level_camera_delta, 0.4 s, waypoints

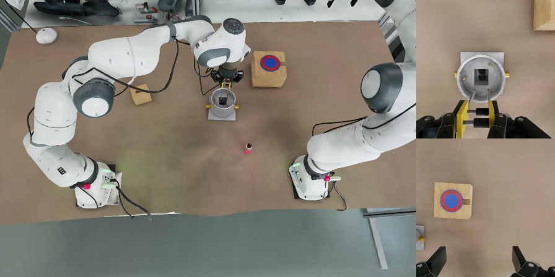R 517 651 808, 1 100 5, 100 -2 6, 87. L 88 901 615, 2 100 6, 100 -2 -3, 40. Camera 1160, 1 93 36, 100 -1 0

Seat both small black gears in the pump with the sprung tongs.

R500500500500500500499 L498494501500501499499
